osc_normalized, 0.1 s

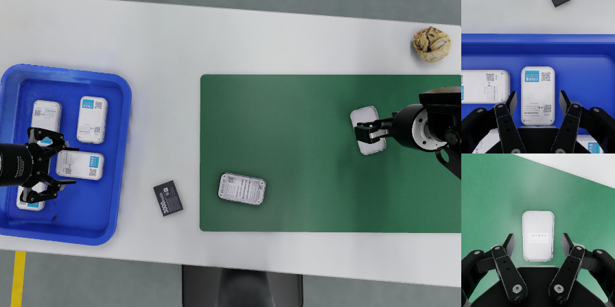R 392 -265 61, 17 6 -98, 32 -95 0, 74. L 274 376 48, -2 -34 -94, -100 7 0, 67. Camera 307 31 695, 1 1 -100, 4 -100 -1

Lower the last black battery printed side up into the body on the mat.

[0.000, 0.000, 0.000, 0.000, 0.000, 0.000, -0.70, -0.004, -0.017, 0.008, -0.003, 0.000, -0.020, -0.51]
